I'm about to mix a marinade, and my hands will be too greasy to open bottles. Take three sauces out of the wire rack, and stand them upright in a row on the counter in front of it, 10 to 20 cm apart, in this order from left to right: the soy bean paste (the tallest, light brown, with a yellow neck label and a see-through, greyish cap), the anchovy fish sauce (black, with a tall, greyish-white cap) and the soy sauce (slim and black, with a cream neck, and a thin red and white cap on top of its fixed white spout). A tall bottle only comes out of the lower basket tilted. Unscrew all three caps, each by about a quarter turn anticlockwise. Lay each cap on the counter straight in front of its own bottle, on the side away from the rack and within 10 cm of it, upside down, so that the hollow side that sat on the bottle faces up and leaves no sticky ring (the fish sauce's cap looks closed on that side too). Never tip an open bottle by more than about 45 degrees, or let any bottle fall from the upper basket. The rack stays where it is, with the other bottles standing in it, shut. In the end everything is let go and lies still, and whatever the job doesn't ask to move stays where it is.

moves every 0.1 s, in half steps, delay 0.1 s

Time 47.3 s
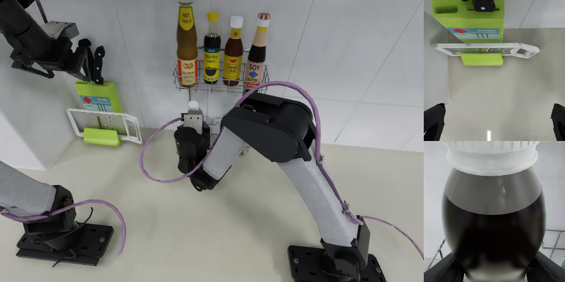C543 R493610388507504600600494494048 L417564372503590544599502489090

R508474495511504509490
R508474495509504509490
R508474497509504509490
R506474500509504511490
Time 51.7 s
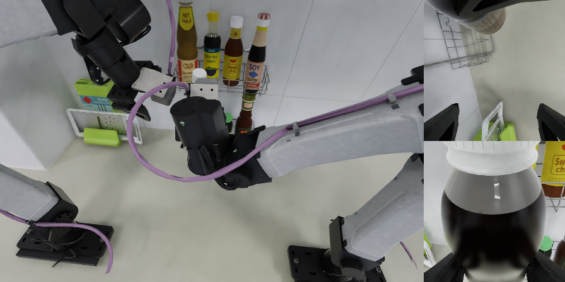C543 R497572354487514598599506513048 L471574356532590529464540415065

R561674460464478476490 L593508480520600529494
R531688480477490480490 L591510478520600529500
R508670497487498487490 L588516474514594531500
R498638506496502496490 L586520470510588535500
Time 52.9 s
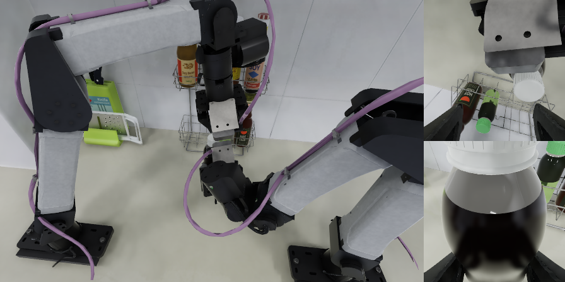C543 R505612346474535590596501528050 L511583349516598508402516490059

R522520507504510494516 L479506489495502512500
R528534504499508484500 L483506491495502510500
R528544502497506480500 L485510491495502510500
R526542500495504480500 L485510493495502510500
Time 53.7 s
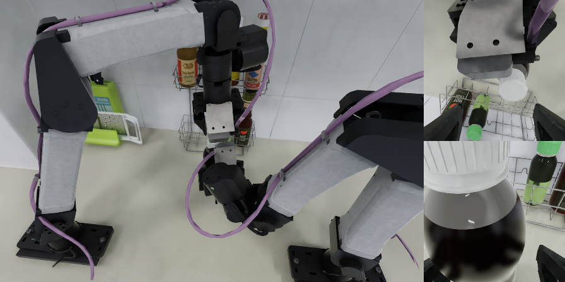C543 R507613347477532592597501524068 L508584348509599505401510491059

R504496502524500500500
R500486504534500504500
R500476506532502506500
R496464506529502510500
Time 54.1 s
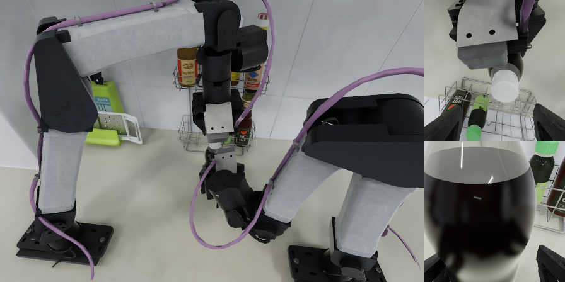C543 R509617348478525594597496524068 L507584347509600505401509491059

R494456504521502513500
R494462502515502513500
R494470500511500511500
R494480498507500508500
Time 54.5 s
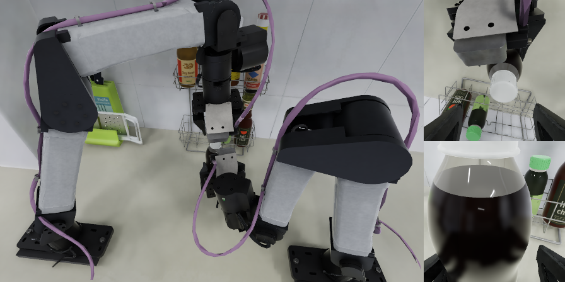C543 R509614349479516596597496522068 L507584347509599505401509491059

R494488498504498506464
R496490498502498504464
R498496500502498502480
R496496498500498502484
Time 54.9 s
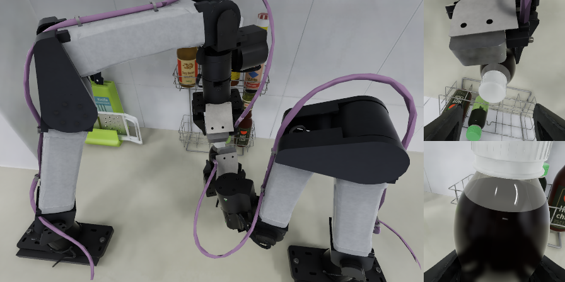C543 R508612349478514597597497522048 L507584347509599505401509491059

R496496500500498504484
R496496500500498504484
R496496500
R496496498
R496496500
R496496500
R496496500
R494496498
R496496500
R496496500
R496496500
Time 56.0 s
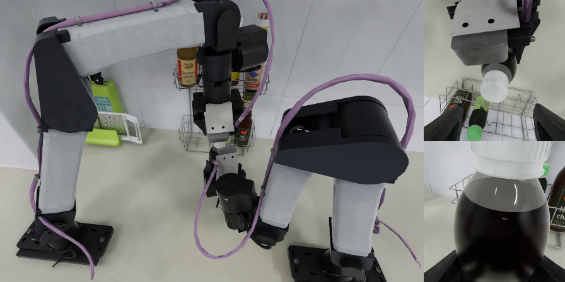C543 R508612349478514596597497523048 L508584347509599505401510491059

R498496500
hold
hold
hold
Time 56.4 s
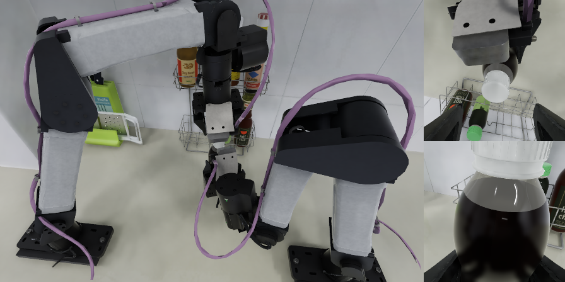C543 R508612349477514596597497524048 L508584347509599505401510491059

L504508502500500502500
L506514506498500504500
L509520507
L509520507498500506500
L502512504
L500504502
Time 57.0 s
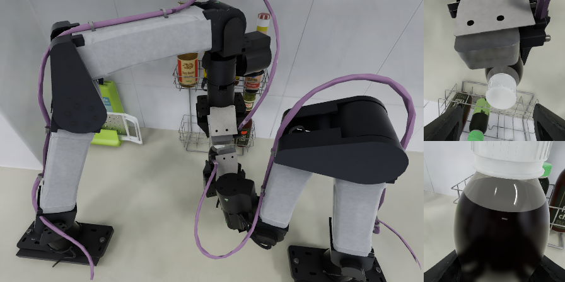C543 R508612349477514596597498524048 L510587348508600504401508491059

L494506498
L492512499498500506500
L492522499497500508500
L492530499495500512500
L492534499495500512500
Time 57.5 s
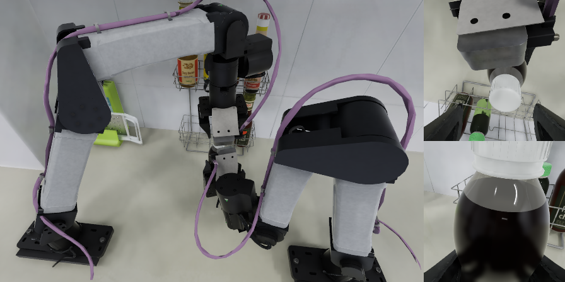C543 R508612349477514596597498524048 L510589349507600503401507491059

L490532497495500512500
L488518497497500510500
L488510497497500508500
L488510497497500508500
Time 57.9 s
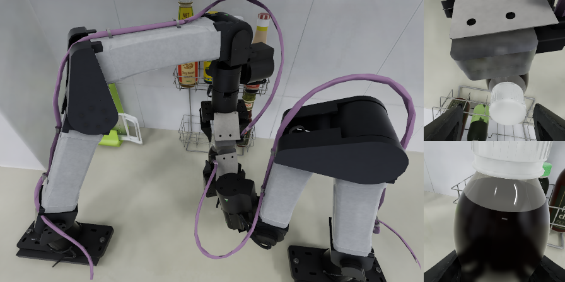C543 R508612349477514596597498524048 L511592349504600502400504491059

L488506495498500506500
L488502497
L488500497
L488500497
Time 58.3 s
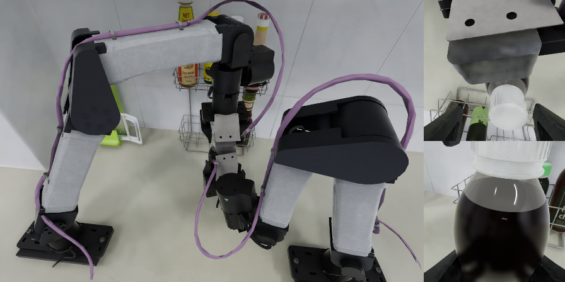C543 R508612349477514596597498524048 L511593349503600501400503491059

L488500497
L490502497
L492498499
L496494500
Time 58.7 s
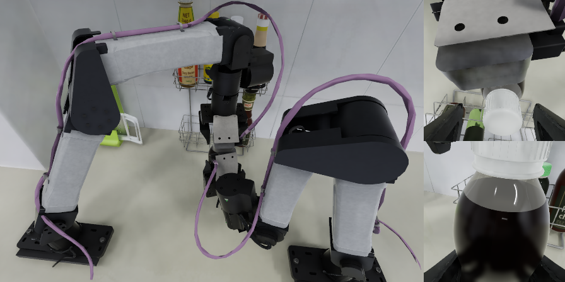C543 R508612349477514596597498524048 L509594348500600500400500491059

L498492502
L500492502
L500492502
L500492502
L500492502
L500492500
L500494500
hold
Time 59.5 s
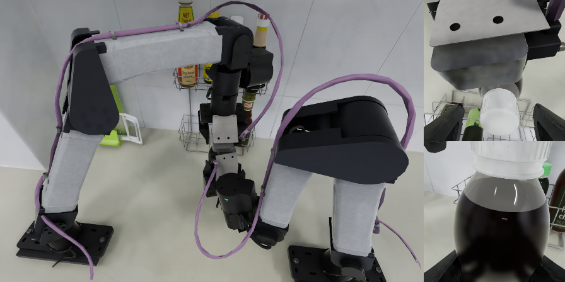C543 R508612349477514596597498524048 L509594348500600500400500491059

hold
hold
hold
L502502500500500500460
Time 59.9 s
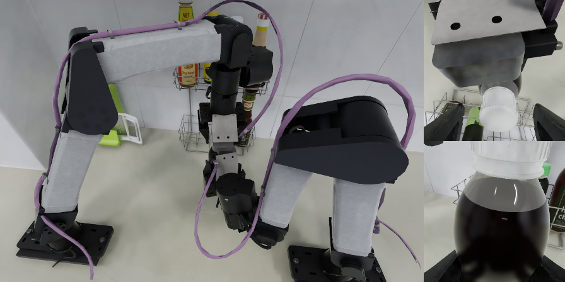C543 R508612349477514596597498524048 L509593348501600501400501491059

L502502500500500500460
L502502500500500500470
L502502500500500500482
L502502500500500500483
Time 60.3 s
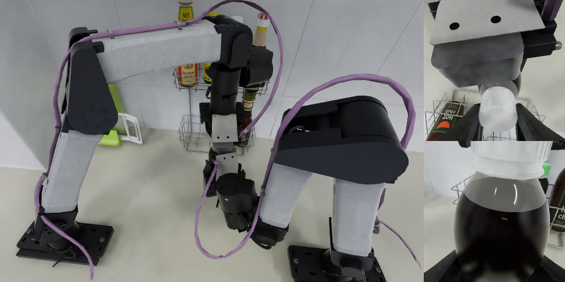C543 R508612349477514596597498523048 L509593348501600501400501491028

L502502500500500500483
L502502500498478500490
L502500500498456500490
L502500500498418500490
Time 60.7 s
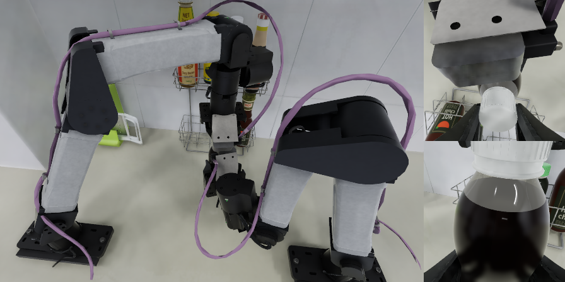C543 R508612349477514596597498523048 L509593348501600501401501488028

L502500500498390498490
L502500500498370498490
L502500500498360496490
L504500502498356496490
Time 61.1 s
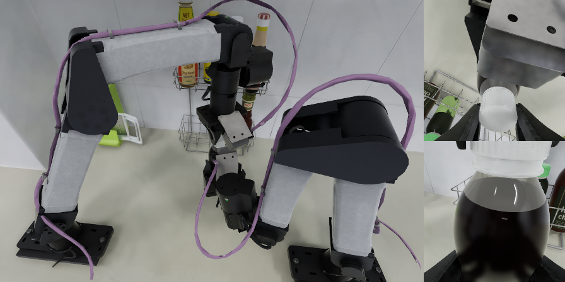C543 R508612349477514596597498523048 L508593348500600501416500445028

L504500502498352496490
L504498502500352496490
L506498504500352496490
L506498504500354496490
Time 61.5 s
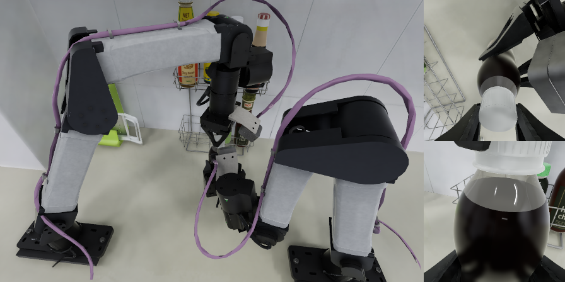C543 R508612349477514596597497523048 L508593347498600501469500405028

L506496504500356496490
L508500505500380496490
L508502505500404496490
L509498507502438494490
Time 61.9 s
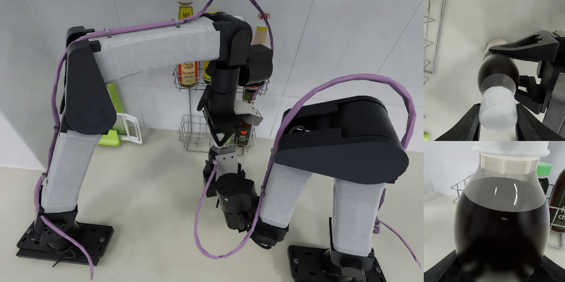C543 R508612349477514596597497524048 L508592347498600501530501405028

L509490507502462494490
L509476507505478490490
L509462509507486485490
L509460509507492485490
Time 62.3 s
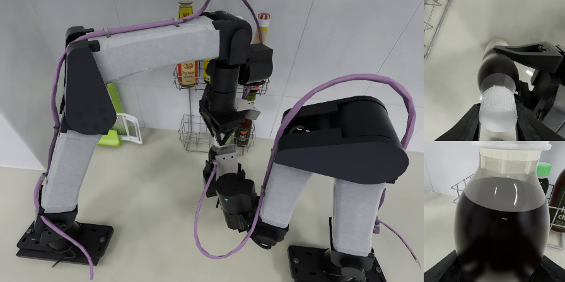C543 R508612349477514596597497524048 L508591347499600501547501412028

L511462507507494485490
L509472507505494490490
L507482508503494492490
L507488508504496494490
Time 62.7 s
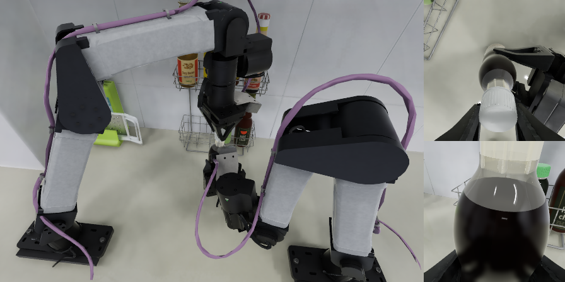C543 R508612349477513596597499523048 L509587347503600502549501413028

L507490508504496494490
L507490508504496494490
L507490508504496494490
L507490508504496494490
L506492506
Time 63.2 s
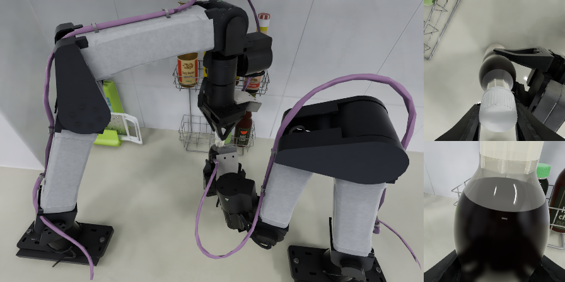C543 R508612349477513596597499523048 L509587347503600503549501413028

L504494506
L502498504
hold
hold
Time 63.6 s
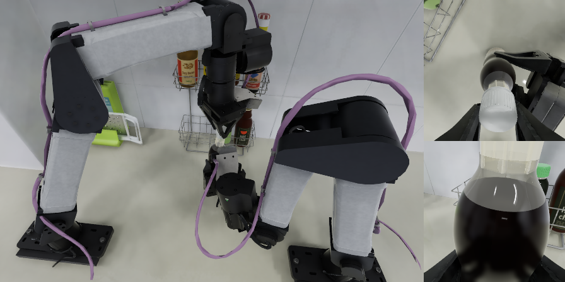C543 R508612349477513596597499523048 L510586347505600504551501414028

hold
hold
hold
hold
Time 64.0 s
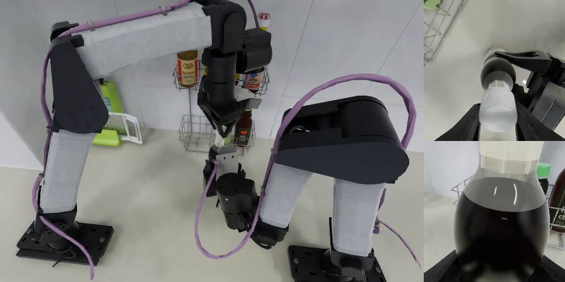C543 R508612349477514596597498523048 L510586347505600504551501414028

R500500500500500500533
R498500500500500500533
R500504500500500498524
R504520496495500490500
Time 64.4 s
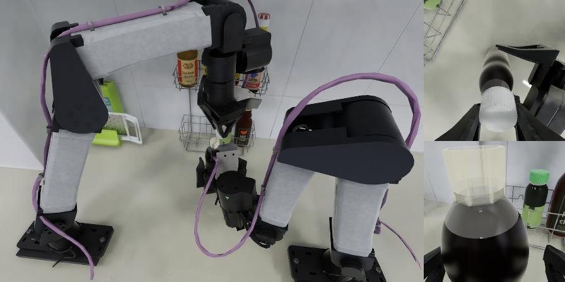C543 R507609349477511597597502523079 L510585347506600504551501414028

R506528496495500486500
R506528496495498486500
R506524496495498488500 L500494498502502494490
R506524496495498490500 L500486498507502487490
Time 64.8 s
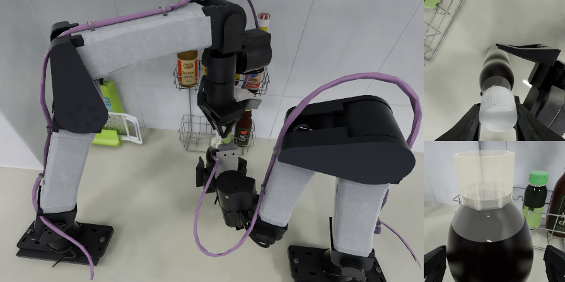C543 R507609349478511597598502522080 L509586347505600504551501414028

R507518484493498492500 L500464498516502467490
R508510471494498494500 L504444500527500450490
R512488441490494497500 L510432499534502434490
R519462421490490503500 L522426505539504423490
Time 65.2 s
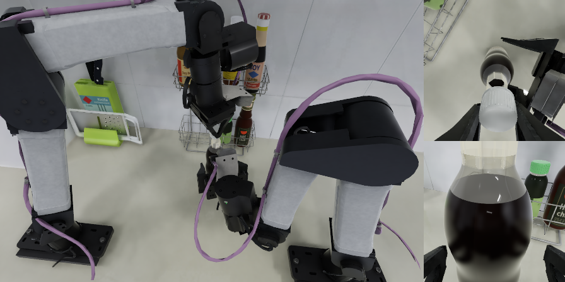C543 R508613347477515596597496524080 L506584345513599508551500414028

R521430424484484523500 L528434504539508419490
R524422442478478538500 L532442504539510417490
R522424464473476550495 L532444502541514417490
R512432473470468556495 L532438500540518415490
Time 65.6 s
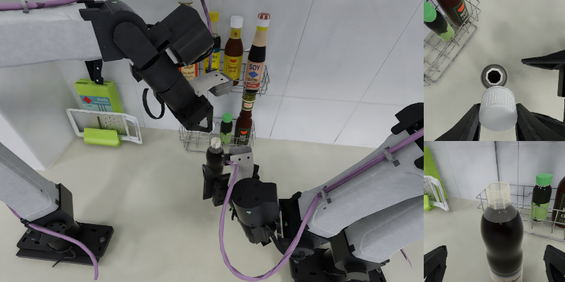C543 R509600335465516592594510533080 L501576342546586524550498413028

R499442478464464557495 L530426498542520413490
R493446480460462557500 L528418496544520411490
R485448481454462557500 L524414492544520411490
R475440484450460561500 L519410489544522411490
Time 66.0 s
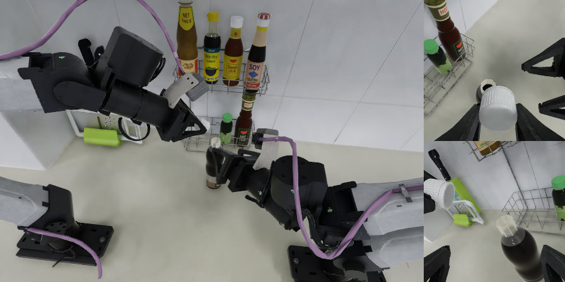C543 R513585333447513584577549541074 L499574339577556532542495409028

R471432486444460564500 L517408489543520417490
R471428484442458566500 L515406487541518425490
R469428482440456566500 L515410489534516440490
R469426480438456568500 L511418491529512452490
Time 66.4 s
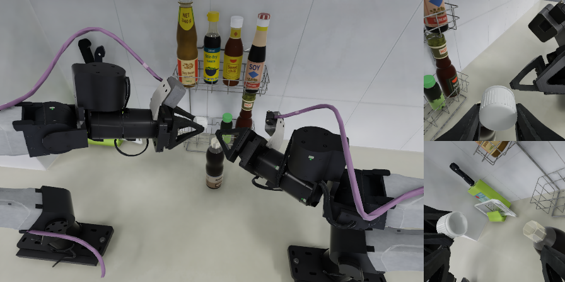C543 R512577334435514574556575535074 L498571338591527533535495407028

R469422480439456570500 L510430495522508464490
R468414478439456572500 L508448495514506475490
R472418476450460563500 L508460497511506483490
R474422476461464553500 L508470497507504489490
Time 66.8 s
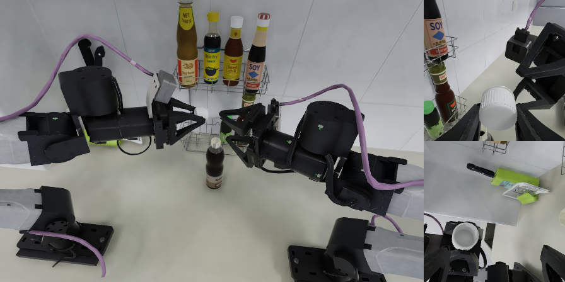C543 R510568335420511560521597511074 L499563337595508531531498405028

R480434477478474538500 L506478498507504491490
R487438481492482529500 L506480498505504492490
R493442484501488520500 L506482500506502494490
R497444490507492518500 L506490502
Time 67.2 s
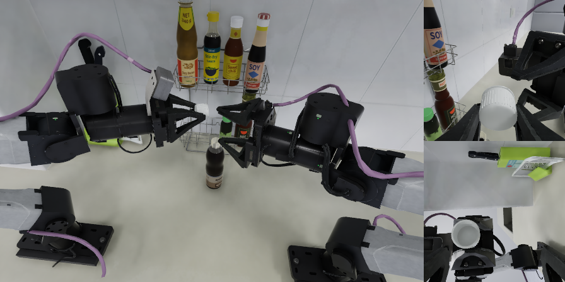C543 R507567333414510550508600495074 L499561337595504530530499405028

R500444494509496515500 L504496502
R500446496511496515500
R500450496511498513500
R502466496509498509500
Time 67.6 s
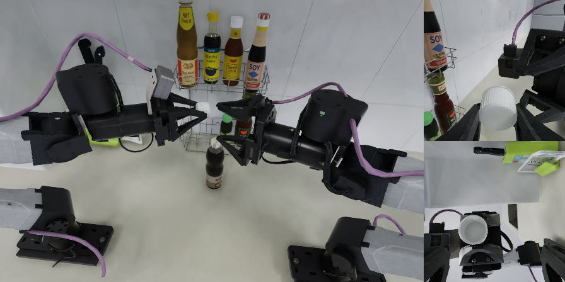C543 R506563332412506548504600496074 L500560337595503530530499405028

R502484498504500504500
hold
R500504502
R500504502
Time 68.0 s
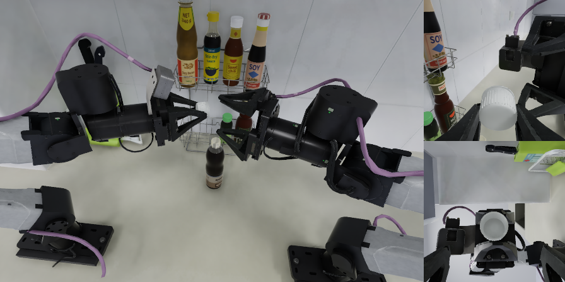C543 R507559332412501548500600499074 L500560337595503530530500405028

R500504502
R500506502
R500506502
R500508500
R500506500
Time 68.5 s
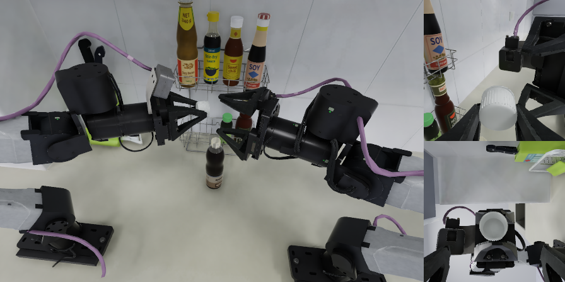C543 R507559332412501548500600499074 L500560337595503530530500405028

R500506500
R500506500
R500504500
hold
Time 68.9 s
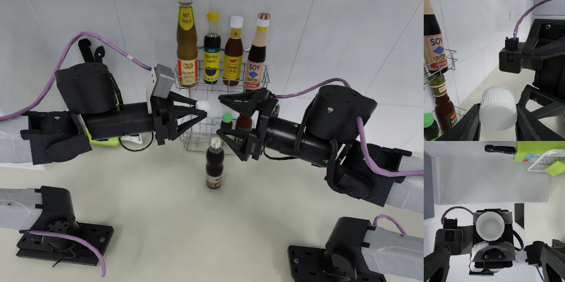C543 R507559332412501548501600498074 L500560337595502530530500405028

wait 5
R490496505
R481490509
R469482514
R463478518
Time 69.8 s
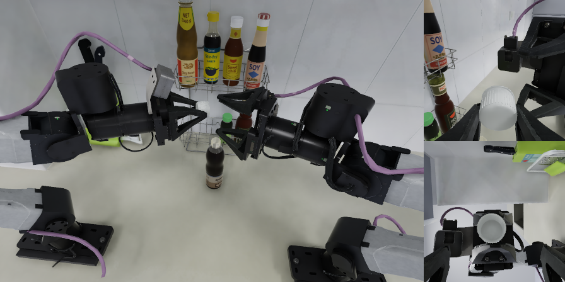C543 R505559333412503548502600498074 L500560337595503530530500405028

R463480517504500504500
R467484516504502506500
R473482516507502508500
R477482514507502508500
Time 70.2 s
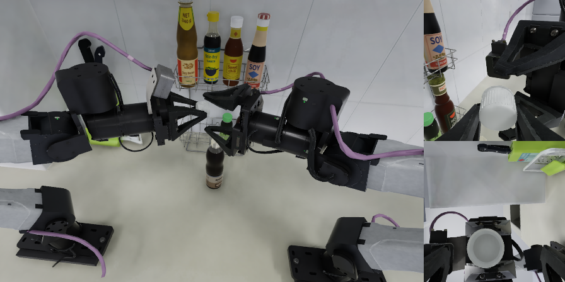C543 R499561336412506547505600496074 L500560337595503530530500405028

R487480509507502508500
R492478505507502508500
R496478500507502508500
R498480500504500506500
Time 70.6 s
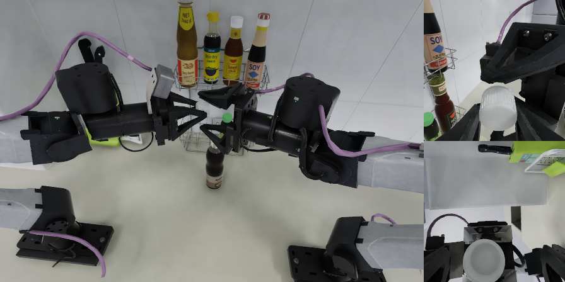C543 R497561337412505547504600496074 L500560337595503530530500405028

R498484500504500506460
R498486500504500504460
R498488500502500504460
R498492500502500502475
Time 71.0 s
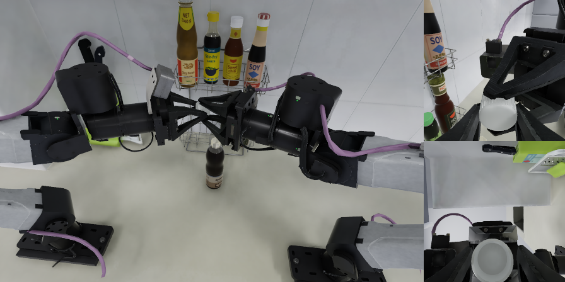C543 R497559337412503548502600498035 L500560337595503530530500405028

R498496500500500502482
R498496500500500502483
R498496500500500502483
hold
hold
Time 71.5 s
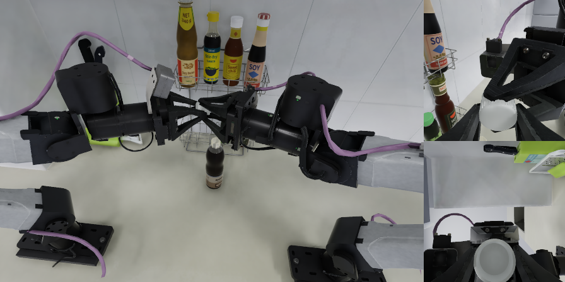C543 R497559337412502548502600498029 L500560337595503530530500405028

hold
hold
L500502500500500500529
L500502500500500500529
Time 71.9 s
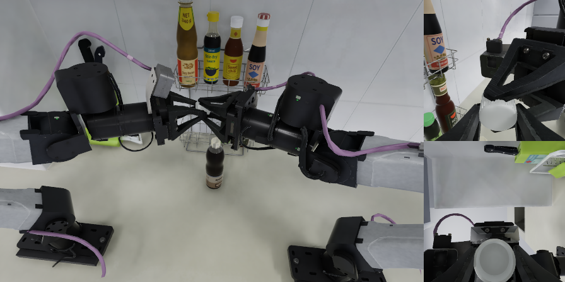C543 R497559337412502548501600498028 L500560337595503530530500405031

L500502500500500500522
R504506502
R504506502
R504506500
R502506500 L490504497
R502506498 L478502493
R512510501 L455504485
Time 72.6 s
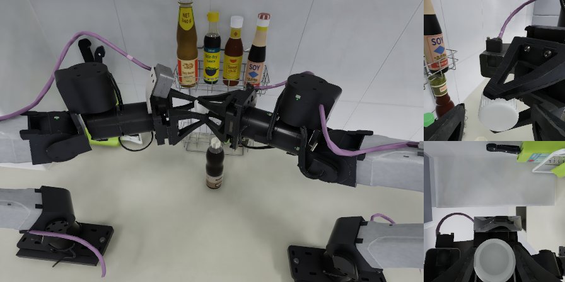C543 R497558337412501547500600499028 L500559337595502530530500405056

R520516505 L437510480
R532534502503500490490 L435510484494496506500
R538556497507498482490 L445506488493490509500
R527584480519496459490 L487472509489472513500
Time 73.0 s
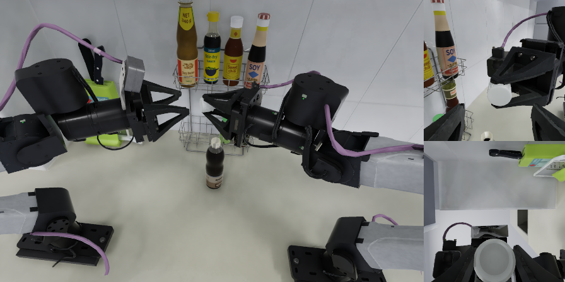C543 R500558338413500549500600500028 L490554334594496533533502406056

R514604467528496440490 L522436535489452513500
R505618460535496425490 L552412559491432511500
R507630457539498417490 L556422586493412509500
R512638467540500413490 L557472606491402511500
